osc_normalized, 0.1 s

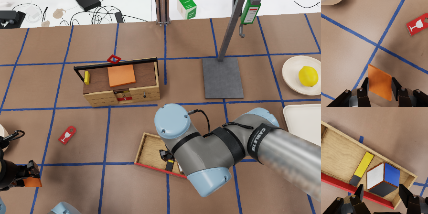R 321 -63 80, -4 -15 -99, 25 -96 13, 71. L 252 447 106, 0 0 -100, 48 -88 0, 46. Camera 177 -12 798, 42 4 -91, -2 -100 -5

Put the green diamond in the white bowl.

[0.000, 0.000, 0.000, 0.000, 0.000, 0.000, -0.58, 0.018, 0.030, 0.009, 0.000, 0.000, 0.000, 0.86]
